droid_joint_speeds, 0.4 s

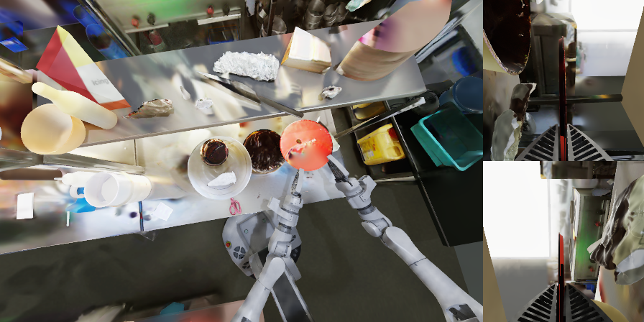R joints -110 -43 17 -98 134 -8 41, 384 -484 180, 100 3 -4, -4 -1 -100, 7. L joints 52 4 63 -84 -93 -15 -10, 399 -337 181, 66 -75 0, 0 0 100, 6. Camera 483 -86 920, 12 -6 -99, -50 -87 -1

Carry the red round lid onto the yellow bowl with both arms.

[0.47, -0.19, -0.36, 0.40, -0.14, -0.26, 0.09, 1.00, 0.24, -0.12, -0.15, 0.23, 0.12, -0.25, -0.28, 1.00]
